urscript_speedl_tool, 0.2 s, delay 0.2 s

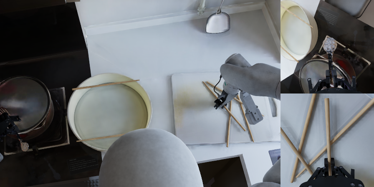R 303 1170 492, 2 100 -4, -83 0 -56, 5. L -378 987 334, 45 88 15, -67 45 -59, 7. Camera 1196, 0 91 42, 100 0 0

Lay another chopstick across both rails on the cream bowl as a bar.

speedl(in_tool([0.007, -0.002, -0.065, 0.00, 0.02, -0.01]), a=5) # right
rq_move(255) # right
speedl(in_tool([0.000, 0.000, 0.000, 0.00, 0.00, 0.00]), a=5) # left
rq_move(255) # left
